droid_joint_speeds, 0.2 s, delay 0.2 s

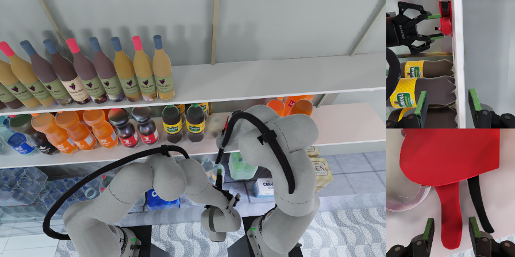R joints -141 -21 153 -142 8 173 26, 527 -281 44, 24 -9 -97, -30 -95 1, 46. L joints -50 60 -31 -118 127 71 -67, 315 -167 22, 99 -17 0, 0 1 -100, 53. Camera -126 -9 1116, 57 -3 -82, -8 -100 -2

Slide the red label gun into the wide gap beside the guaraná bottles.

[1.11, 0.15, -1.12, -0.21, -0.50, 0.05, 0.48, 0.45, 0.00, 0.00, 0.00, 0.00, 0.00, 0.00, 0.00, 0.38]
